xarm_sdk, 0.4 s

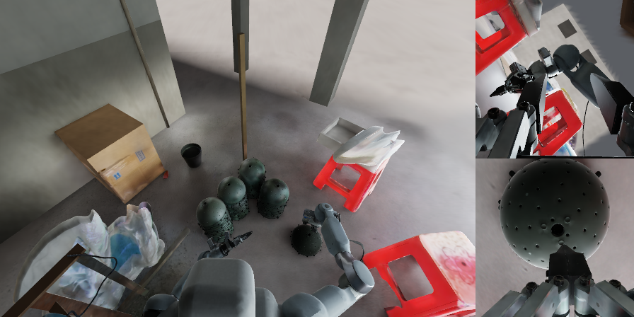R 518 -479 193, 7 -2 -100, 92 -39 8, 0. L 419 -80 373, 40 -85 33, -52 9 85, 40. Camera -42 -58 1530, 66 4 -75, 3 -100 -3
right.set_servo_cartesian([517.8, -479.5, 193.4, 175.6, -0.4, 66.8])
right.set_gripper_position(0)
left.set_servo_cartesian([419.4, -79.6, 372.6, 68.6, -24.3, 34.4])
left.set_gripper_position(334)

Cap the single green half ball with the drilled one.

finish()
